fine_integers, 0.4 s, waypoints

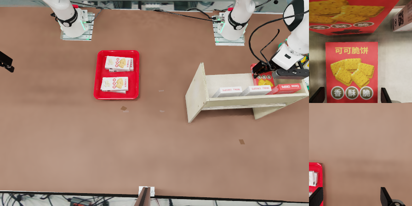R 546 -544 438, 3 1 -100, 3 -100 0, 89. L 475 518 285, 8 0 -100, 1 -100 0, 89. Camera 866 21 1045, -32 0 -95, -2 100 1
54594,-54395,43802,-31359,-519,-529,8880,47481,51758,28476,31353,89,1287,8880

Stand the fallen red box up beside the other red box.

54594,-54395,43804,-31360,-518,-529,8880,47962,51831,27780,31370,32,1104,8880
